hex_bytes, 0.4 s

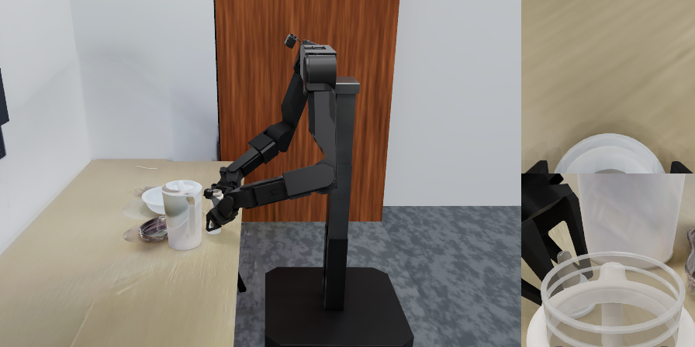R -170 784 1834, -28 5 -96, -96 0 28, 39. L -173 825 1697, -51 79 34, 56 1 83, 49. Base. Camera 846, 0 34 94, 100 0 0

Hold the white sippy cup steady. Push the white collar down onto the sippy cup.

800800800800800800B889488B46DD73A7E383FA31800800800
